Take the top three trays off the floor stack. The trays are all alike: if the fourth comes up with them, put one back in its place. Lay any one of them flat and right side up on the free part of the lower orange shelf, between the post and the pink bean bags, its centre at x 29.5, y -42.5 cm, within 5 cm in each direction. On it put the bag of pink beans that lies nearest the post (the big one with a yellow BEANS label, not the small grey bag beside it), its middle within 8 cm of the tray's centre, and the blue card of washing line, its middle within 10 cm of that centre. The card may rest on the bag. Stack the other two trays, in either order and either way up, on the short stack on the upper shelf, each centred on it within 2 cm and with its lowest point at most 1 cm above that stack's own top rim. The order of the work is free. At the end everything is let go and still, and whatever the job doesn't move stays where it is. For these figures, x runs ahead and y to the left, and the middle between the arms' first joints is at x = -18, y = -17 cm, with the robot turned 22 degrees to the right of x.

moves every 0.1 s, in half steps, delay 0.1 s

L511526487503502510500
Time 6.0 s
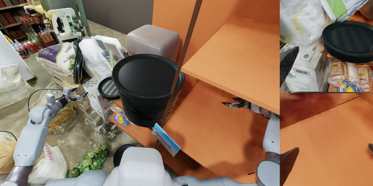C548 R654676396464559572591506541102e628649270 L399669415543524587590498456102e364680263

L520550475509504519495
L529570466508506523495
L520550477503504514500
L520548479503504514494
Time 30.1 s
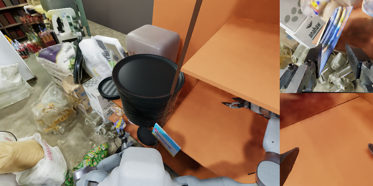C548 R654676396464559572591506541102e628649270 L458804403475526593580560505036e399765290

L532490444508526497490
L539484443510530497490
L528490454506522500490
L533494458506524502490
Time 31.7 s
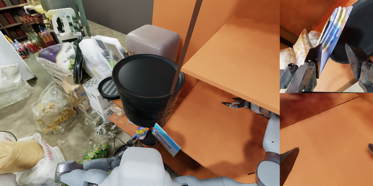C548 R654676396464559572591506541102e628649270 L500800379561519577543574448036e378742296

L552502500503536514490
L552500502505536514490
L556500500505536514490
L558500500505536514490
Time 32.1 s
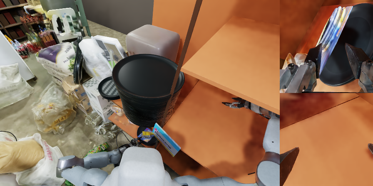C548 R654676396464559572591506541102e628649270 L511801377578525558520578441036e380739303

L558500500503536514490
L552506506503530512490
L543510511503524508490
L523512508502512506490
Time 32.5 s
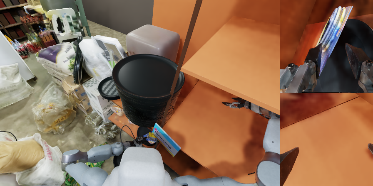C548 R654676396464559572591506541102e628649270 L523802376587531539498580440036e384739312

L509520513e514516505
L507524511
L509526509
L506522506500502500490
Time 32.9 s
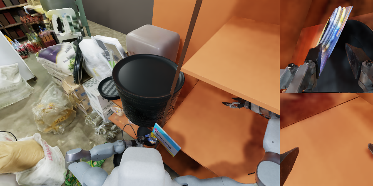C548 R654676396464559572591506541102e628649270 L526805377587533536495580440036e387742314

L498520504500502500522
L492522503500500502522
L490524501500498502519
L494518500500500500506
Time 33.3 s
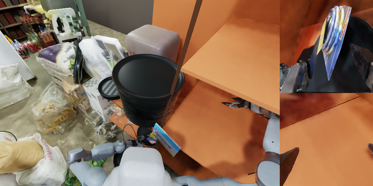C548 R654676396464559572591506541102e628649270 L526808378588533535494580441052e389743315

L494518500
L496512502
L496506500
L498504500
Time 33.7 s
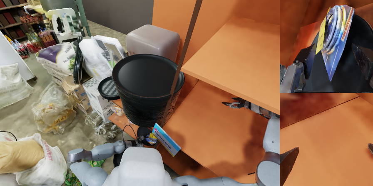C548 R654676396464559572591506541102e628649270 L526811378588533535494580441055e389744315

hold
hold
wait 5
L494500498493500515500
L488500495488500529500
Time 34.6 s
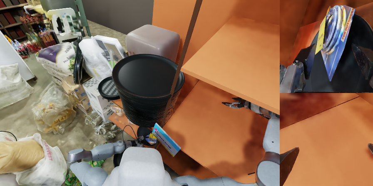C548 R654676396464559572591506541102e628649270 L525812378587535535492579440055e389743315

L485478493488500531500
L477474490488500531500
L461466483490502523509
L450460478495502516509
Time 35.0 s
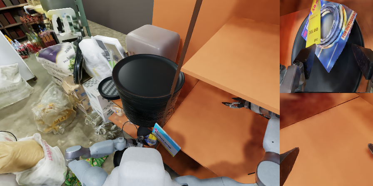C548 R654676396464559572591506541102e628649270 L520812376576557530475569432056e386737317

L441466489496492502516
L444466502497484490511
L448482518493474485511
L458490527489470483506
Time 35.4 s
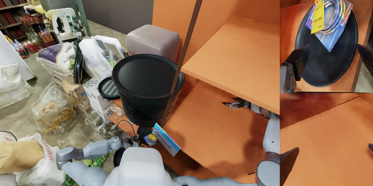C548 R654676396464559572591506541102e628649270 L509805376574558534481567428072e378730311

L461494533489468481507
L457496537491468483505
L457498537489468483507
L457496539489468483505
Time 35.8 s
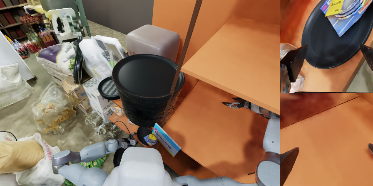C548 R654676396464559572591506541102e628649270 L502803382572551547507562422080e375729306

L457498541489468483507
L457500541489470481505
L459502543487470481507
L458506545487470481505
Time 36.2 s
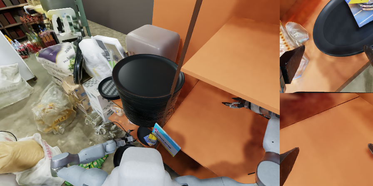C548 R654676396464559572591506541102e628649270 L494802390567545558532553422088e374730302

L462504545488472479505
L464506545486474479500
L462506549486474477500
L464504551486474477500
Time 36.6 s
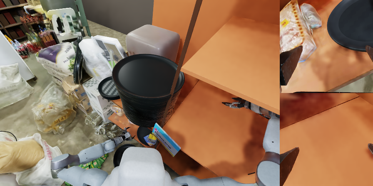C548 R654676396464559572591506541102e628649270 L487803400562542567554539426093e375732301

L464510551486476477505
L466508552486476475505
L466510548486478477506
L473508540489482481500
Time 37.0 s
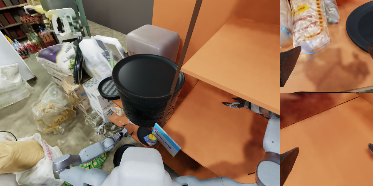C548 R654676396464559572591506541102e628649270 L480804409557538573572520433097e376735301

L477506534491486485500
L486504519495492492500
L489502517496494494500
L491502515495492492500
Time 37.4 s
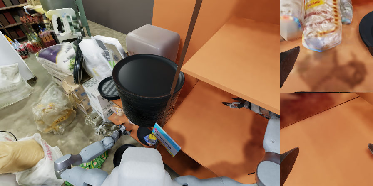C548 R654676396464559572591506541102e628649270 L476805415554537576579510439100e378738301

L489502517495492492500
L491502515497494492500
L491502513496494494500
L491504513494494494500
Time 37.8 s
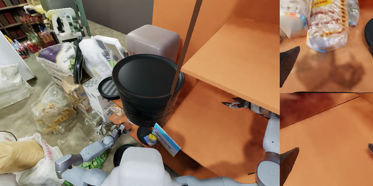C548 R654676396464559572591506541102e628649270 L475806418552537577582504443100e379739302

L491502513496494494500
L493500510498496496500
L498500504
hold
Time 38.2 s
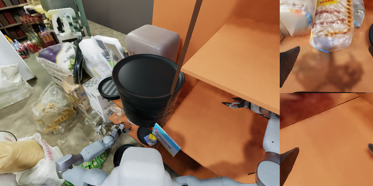C548 R654676396464559572591506541102e628649270 L474806420551536578584500445100e379740302

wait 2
L507506517489504507500
L516512531479510514500
L523502546481510515500
L520502548483508513500
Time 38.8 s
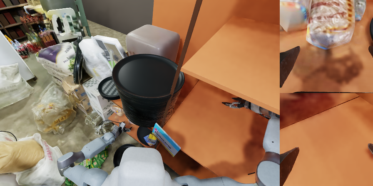C548 R654676396464559572591506541102e628649270 L476809423552548571581499442100e381740306

L521514540487506509500
L517516539493504508500
L517526533496502504500
L518526531
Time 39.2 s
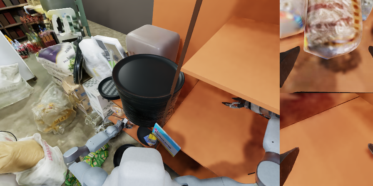C548 R654676396464559572591506541102e628649270 L480812430551556565579499439100e387741315

L510520523
L505512514
L499504508502500502460
L500500502502500502460
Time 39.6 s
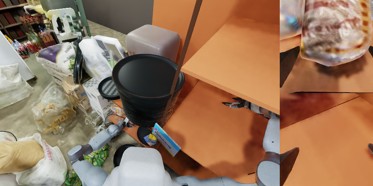C548 R654676396464559572591506541102e628649270 L483816434551557565579499439096e391743318

L496498498500500500460
L494498494500500500460
L480498468500498500460
L470498446500496500490
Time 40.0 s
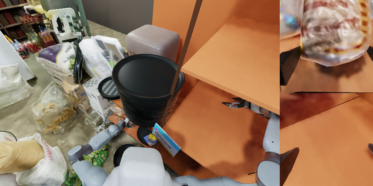C548 R654676396464559572591506541102e628649270 L482816433551557565579499439093e390743317

L465498433500494500490
L467496431
L478496452
L490496473
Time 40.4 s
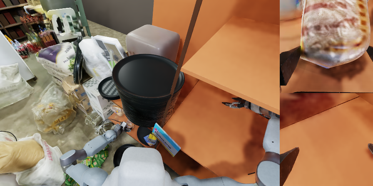C548 R654676396464559572591506541102e628649270 L475816421549557566581499441093e383740309

L497496490500498500514
L500496496500500500510
L513480517502500500509
L521468534
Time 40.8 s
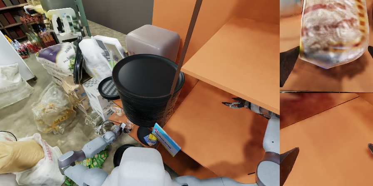C548 R654676396464559572591506541102e628649270 L475816419548557566581499442099e382739308

L533468547
L530480548
L529500546
L527514546
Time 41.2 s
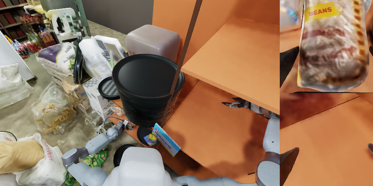C548 R654676396464559572591506541102e628649270 L481812427548556567581499442101e386742313

L515516533
L507512517
L502506506500500500460
L500504502500500500460
